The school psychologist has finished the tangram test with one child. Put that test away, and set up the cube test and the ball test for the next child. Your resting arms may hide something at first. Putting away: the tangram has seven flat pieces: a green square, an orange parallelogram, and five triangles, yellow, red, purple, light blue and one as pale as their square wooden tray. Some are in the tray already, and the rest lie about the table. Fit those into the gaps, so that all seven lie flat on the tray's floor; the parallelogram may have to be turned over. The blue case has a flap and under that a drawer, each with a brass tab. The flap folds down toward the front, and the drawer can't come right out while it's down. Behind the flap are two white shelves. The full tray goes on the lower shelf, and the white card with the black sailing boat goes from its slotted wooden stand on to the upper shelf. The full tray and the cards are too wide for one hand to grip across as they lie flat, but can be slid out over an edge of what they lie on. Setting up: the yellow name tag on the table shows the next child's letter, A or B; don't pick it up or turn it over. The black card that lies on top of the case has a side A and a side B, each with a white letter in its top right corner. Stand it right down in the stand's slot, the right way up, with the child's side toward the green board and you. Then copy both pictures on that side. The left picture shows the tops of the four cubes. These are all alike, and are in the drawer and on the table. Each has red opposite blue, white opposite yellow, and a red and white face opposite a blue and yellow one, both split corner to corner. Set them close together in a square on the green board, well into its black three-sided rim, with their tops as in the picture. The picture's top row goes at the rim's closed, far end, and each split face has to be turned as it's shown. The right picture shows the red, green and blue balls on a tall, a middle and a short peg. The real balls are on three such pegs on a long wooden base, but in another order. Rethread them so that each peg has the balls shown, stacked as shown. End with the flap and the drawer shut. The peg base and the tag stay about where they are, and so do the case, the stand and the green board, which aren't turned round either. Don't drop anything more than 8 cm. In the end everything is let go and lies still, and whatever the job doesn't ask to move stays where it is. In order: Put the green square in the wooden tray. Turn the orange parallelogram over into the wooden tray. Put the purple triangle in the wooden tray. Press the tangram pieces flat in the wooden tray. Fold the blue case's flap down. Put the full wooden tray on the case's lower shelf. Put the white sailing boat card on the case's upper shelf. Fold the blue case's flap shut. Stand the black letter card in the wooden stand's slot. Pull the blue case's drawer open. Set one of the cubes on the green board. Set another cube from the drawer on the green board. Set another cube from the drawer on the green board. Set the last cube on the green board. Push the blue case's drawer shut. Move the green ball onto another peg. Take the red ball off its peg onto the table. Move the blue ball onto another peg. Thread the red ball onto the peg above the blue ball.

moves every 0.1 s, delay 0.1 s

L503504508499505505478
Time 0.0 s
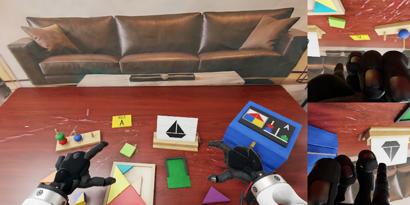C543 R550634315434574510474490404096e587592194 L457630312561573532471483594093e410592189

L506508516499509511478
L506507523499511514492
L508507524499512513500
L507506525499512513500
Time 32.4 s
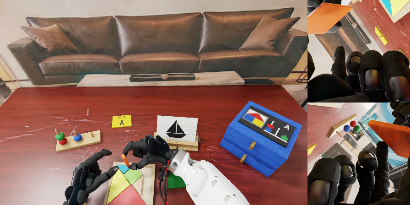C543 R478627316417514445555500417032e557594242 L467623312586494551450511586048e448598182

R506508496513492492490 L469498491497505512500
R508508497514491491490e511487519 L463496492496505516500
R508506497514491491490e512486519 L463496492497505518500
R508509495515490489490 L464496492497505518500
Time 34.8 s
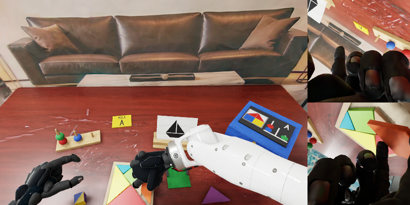C543 R494643306499600493600501494032e579571261 L444622306587529540458503591048e430594176

R501507500503498498490
R502507499503498498490
R501507499503498498490
R501505500
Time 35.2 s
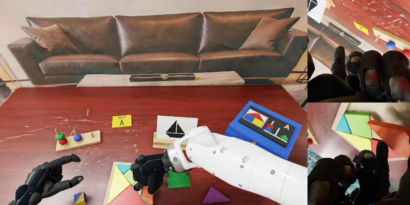C543 R495646306502600498600498497032e579571261 L444622306587529540458503591048e430594176

R500502500
hold
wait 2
R499504501502502501490
R499506501504503502490
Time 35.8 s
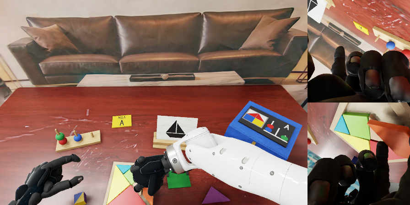C543 R495646306502600499600498497032e579571261 L444622306587529540458503591048e430594176

R499507498503502502490
R500506499
R500506499
R500504499
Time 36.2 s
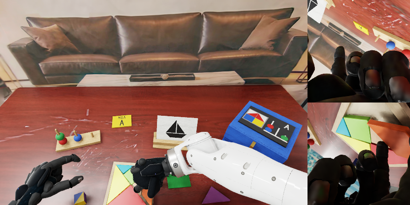C543 R494648306500600502600500494032e580573259 L444622306587529540458503591048e430594176

R500502498
R500501499
hold
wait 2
R500501499500500500514
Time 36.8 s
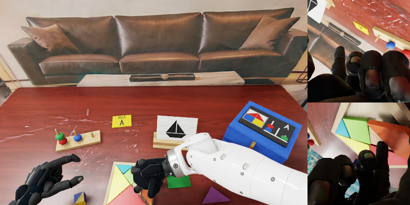C543 R494649306500600502600500494032e579573259 L444622306587529540458503591048e430594176

R500501499500500500514
R500500500500500500510
hold
R498500501
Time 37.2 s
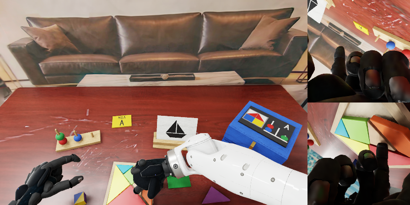C543 R494649306500600502600500494038e579573259 L444622306587529540458503591048e430594176

R496500502
R495500502
R495499503
R495499504
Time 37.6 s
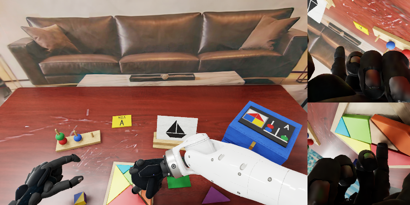C543 R493649306499600502600501495038e578573260 L444622306587529540458503591048e430594176

R495499504
R496499504
R496499504
R497497503
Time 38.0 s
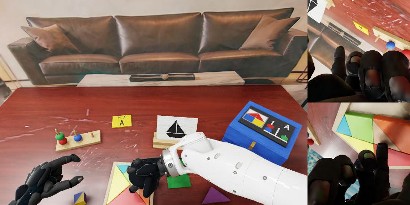C543 R491649307499600502600501495039e576573260 L444622306587529540458503591049e430594176

R497494502
R498495502
R499497502
R500498501
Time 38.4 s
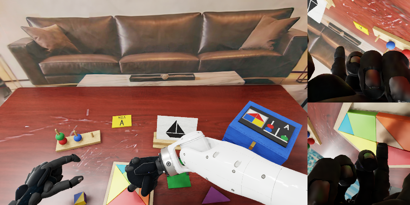C543 R490648307500600502600501495039e576573261 L444622306587529540458503591049e430594176

R500498501
R500498501
R501499502
hold
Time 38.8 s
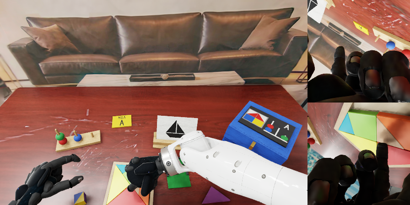C543 R490648307500600502600500494039e576573261 L444622306587529540458503591049e430594176

hold
hold
hold
R506488499500503500524
R512476498500506500524
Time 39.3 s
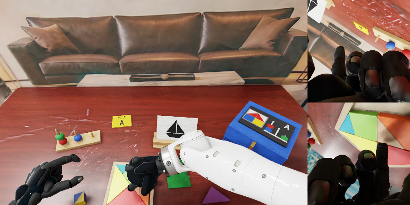C543 R490647308500600502600500493045e577573260 L444622306587529540458503591049e430594176

R523483496500511500511
R531497494500515500500
R525504493499511500500
R524503493499511501500
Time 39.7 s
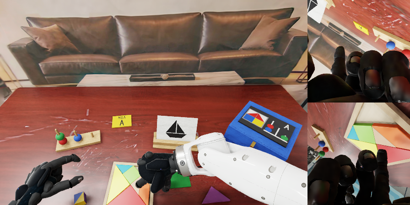C543 R500642307501600502597500477062e590572253 L444622306587529540458503591049e430594176

R528502495500514501500
R526504494499511500500
R524503493499511500500
R529502494500515501500
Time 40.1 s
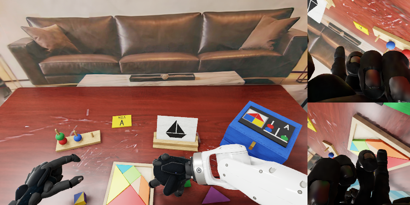C543 R511643306500600502592500461062e598571245 L444622306587529540458503591049e430594176

R525504494500511500500
R525504493499511500500
R529502494499515501500
R526504494499512499500
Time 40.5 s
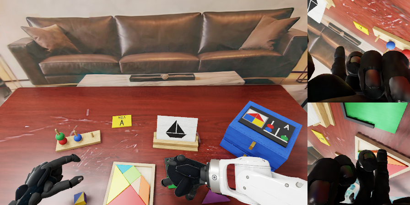C543 R522644305500600502583501444062e605569237 L444622306587529540458503591049e430594176

R524504493499511500500
R528502494500514501500
R526504494499511499500
R523504493499510500500
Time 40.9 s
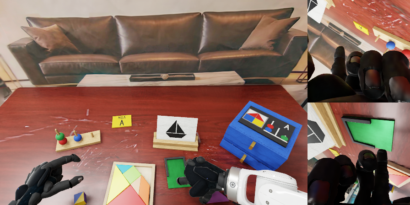C543 R534645304500600501571500429062e611566229 L444622306587529540458503591049e430594176

R523502495500512500500e508495482
R525504494499512499500e508495482
R512502495499506501500
R511502496499505500500
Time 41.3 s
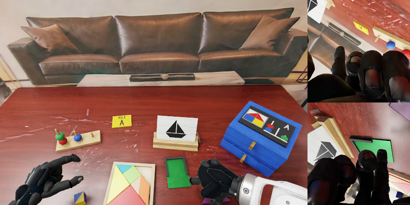C543 R543645303501600501559500419062e614563223 L444622306587529540458503591049e430594176

R512502497500506500500
R512502496500506500500
R509502496499505500500
R507501497499503500500
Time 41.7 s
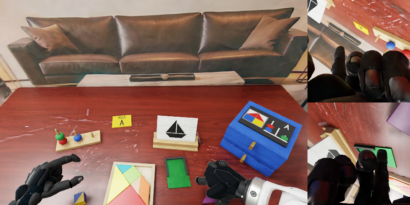C543 R547646302500600500553500415062e616562221 L444622306587529540458503591049e430594176

R506501498500503500500
R505501498500503500500
R505502497500503500500
R506501497500503500500
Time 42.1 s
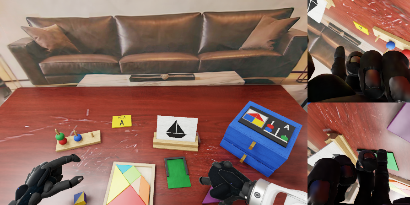C543 R550646302501600500549500413062e616561220 L444622306587529540458503591049e430594176

R503501497
hold
hold
hold
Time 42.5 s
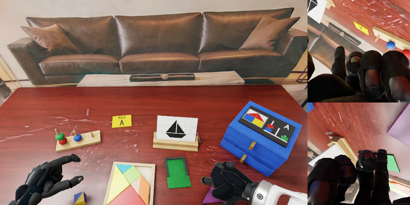C543 R552646301501600500547500412062e617560219 L444622306587529540458503591049e430594176

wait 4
R500503500
R499506500
R499507500
R499507500
R500507500
R500507500
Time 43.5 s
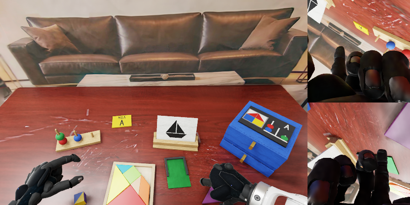C543 R551648301501600500547500412062e616562220 L444622306587529540458503591049e430594176

R500508499
R500508499
R501507499
R501506500
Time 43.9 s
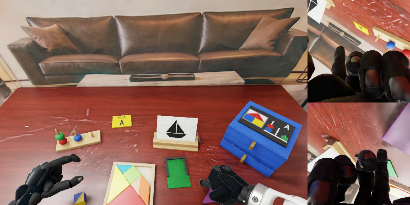C543 R551651301500600500547500412062e615563220 L444622306587529540458503591049e430594176

R500505500
R500505499
R500505499
R501506499
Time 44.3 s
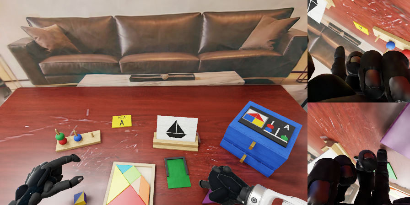C543 R551653301500600500547500412062e615564220 L444622306587529540458503591049e430594176

R500500500
R500500500
hold
hold
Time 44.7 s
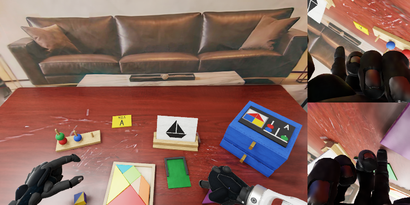C543 R551653302500600501547500412063e614564220 L444622306587529540458503591049e430594176

hold
R501499500500500500460
R501498499500500501460
R501499499500500501478
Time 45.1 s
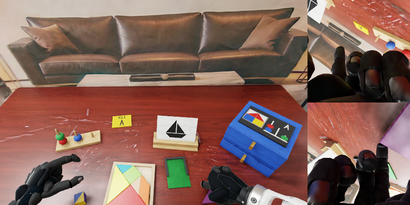C543 R551653301500600500547500412042e614564220 L444622306587529540458503591049e430594176

R500499499500500500484
R500500500500500500484
R500500500500500500484
hold
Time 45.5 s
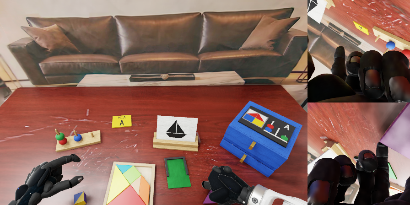C543 R551652301500600500547500412040e615564220 L444622306587529540458503591049e430594176

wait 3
R500489500
R499478500
R486476505501506500490
R473480509501511500490
R473486505500508501490
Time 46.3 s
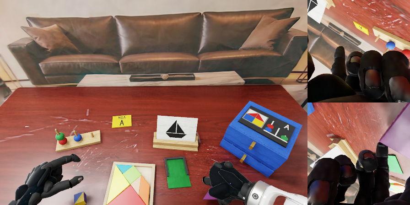C543 R549646302501600500541500409040e616562220 L444622306587529540458503591049e430594176

R473489506500509501490
R470490510501513501490
R470491508501509502490
R471493507500510501490
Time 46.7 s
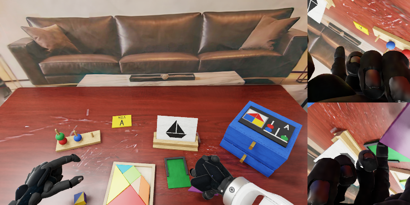C543 R538642305500600500526500403040e611569222 L444622306587529540458503591049e430594176

R468494509500514500490
R469494506501509502490
R470495506500509501490
R469497509500514500490
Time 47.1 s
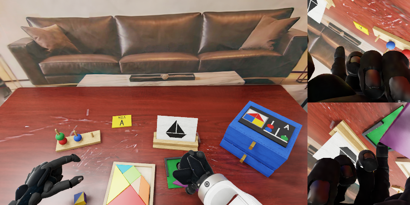C543 R528640308500600500510500400040e603578226 L444622306587529540458503591049e430594176

R471496507500509501490e472522509
R472499507500509501490
R471501509500514500490
R473500506500510501490
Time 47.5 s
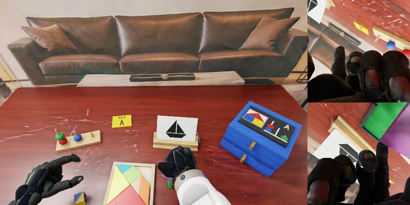C543 R517640312501600501492501400040e591586231 L444622306587529540458503591049e430594176

R472500507500510501490
R470502510500514500490
R471501506500510501490
R477503506500508500490e463511501
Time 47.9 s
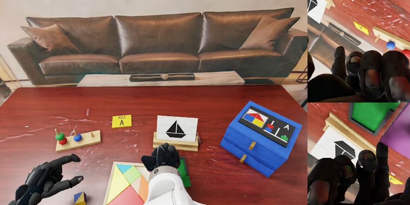C543 R505640314500600501475501403040e575593236 L444622306587529540458503591049e430594176

R480505507500509499490e461511497
R478506503498509501490
R484506503499508501490
R491503503500504500490
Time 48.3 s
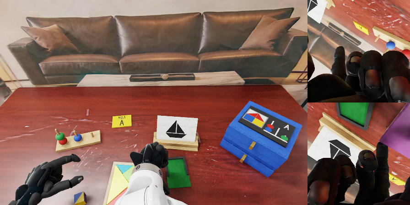C543 R497642317500600501464501407040e561596236 L444622306587529540458503591049e430594176

R494504503500503500490e483505492
R495505503e482506489
R494508499499503501490
R496507500
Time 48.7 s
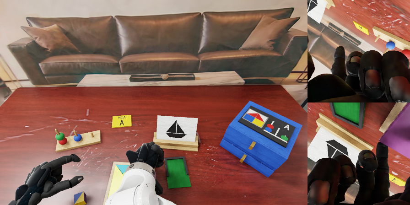C543 R494643318500600501460501408040e554597235 L444622306587529540458503591049e430594176

R495505501500502500490
R495505502500502500490e484503492
R495505502500502500490e483503490
R498505499
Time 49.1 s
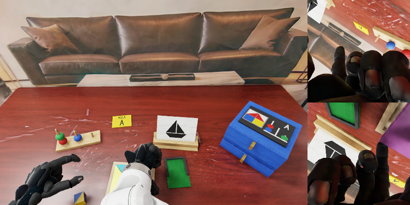C543 R492645319500600502458501409040e550598233 L444622306587529540458503591049e430594176

R500502499
hold
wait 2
R500503500499499499490
R501506501499498499490
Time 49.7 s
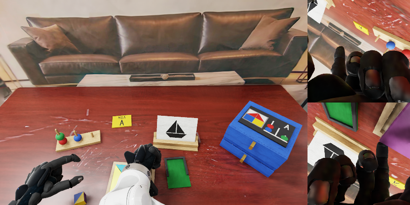C543 R492646318500600501457500410040e548598232 L444622306587529540458503591049e430594176

R501504502
R501503502500498499490
R501504502e496502493
R502504502e495502492
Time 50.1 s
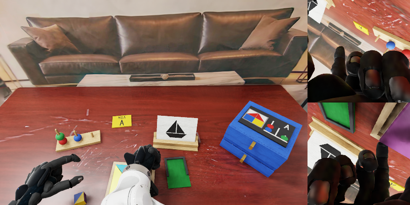C543 R492648319501600500459500409040e548598232 L444622306587529540458503591049e430594176

R501505499
R501503499
hold
hold
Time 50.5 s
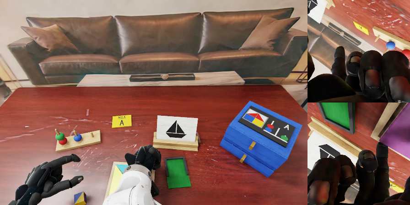C543 R493649319501600500460500409040e547599230 L444622306587529540458503591049e430594176

hold
R499500500499500500514
R499500500499500500514
R500500500500500500509
hold
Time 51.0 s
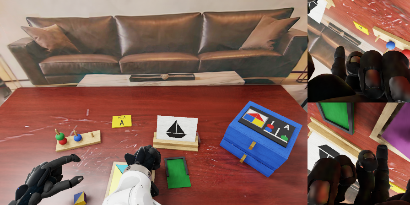C543 R492649318501600499460500409047e547599230 L444622306587529540458503591049e430594176

R502500502
R504500503
R506500504
R507500504
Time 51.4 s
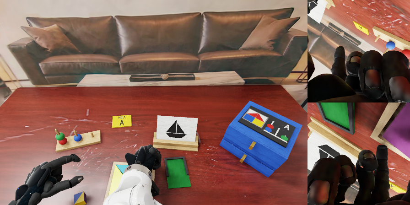C543 R493649319501600499460500408048e547599230 L444622306587529540458503591049e430594176

R507500503e500502495
R507500503e500502494
R505500502
R505500502
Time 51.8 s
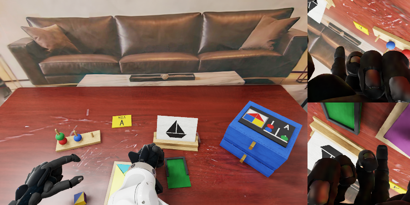C543 R495649320501600500460500408048e547599229 L444622306587529540458503591049e430594176

R504497502
R504495502
R502496501
R501497501
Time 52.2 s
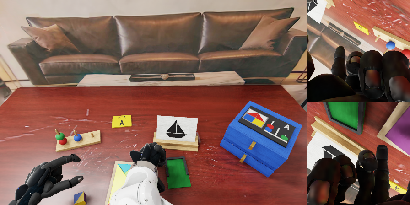C543 R497648321501600499460500408048e548599229 L444622306587529540458503591049e430594176

hold
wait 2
R501498504
R502498506
R502498506
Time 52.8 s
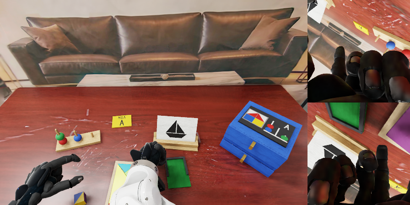C543 R497648322501600499460500408048e548599229 L444622306587529540458503591049e430594176

R501499506
R501500507
R501500506
R500503504
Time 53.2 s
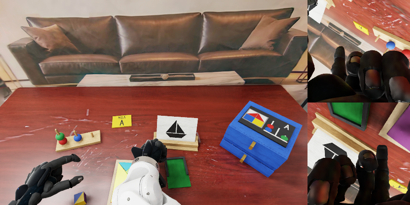C543 R498647324501600499460500409048e548599231 L444622306587529540458503591049e430594176

R500505502
R500505501
R500504501
R500504500
